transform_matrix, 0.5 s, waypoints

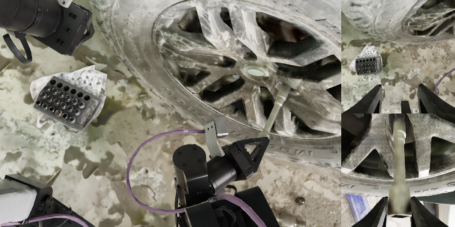R 348 -67 396, 92 -38 -15, 3 -29 96, 21. L 275 269 632, 48 -1 -88, -2 -100 0, 35. Camera 68 -33 1138, 30 19 -93, 54 -84 0
right matrix: 0.401 0.035 0.915 0.348 0.882 -0.285 -0.376 -0.067 0.248 0.958 -0.145 0.396; gripper: 0.021
left matrix: 0.877 -0.017 0.480 0.275 -0.013 -1.000 -0.011 0.269 0.480 0.003 -0.877 0.632; gripper: 0.035

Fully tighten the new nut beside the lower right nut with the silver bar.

right matrix: 0.408 0.032 0.913 0.353 0.878 -0.288 -0.382 -0.064 0.250 0.957 -0.145 0.393; gripper: 0.000
left gripper: 0.036
